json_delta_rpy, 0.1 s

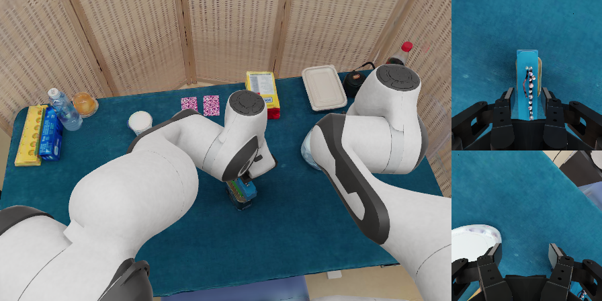R 363 -289 289, 0 0 -100, -68 73 0, 62. L 403 -53 187, 0 0 -100, -43 90 0, 36. Camera 10 15 1072, 46 -3 -89, -8 -100 -1

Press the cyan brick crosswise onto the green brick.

{"left": {"position": {"x": -0.1, "y": -0.1, "z": 1.6}, "grip": 0.43}}
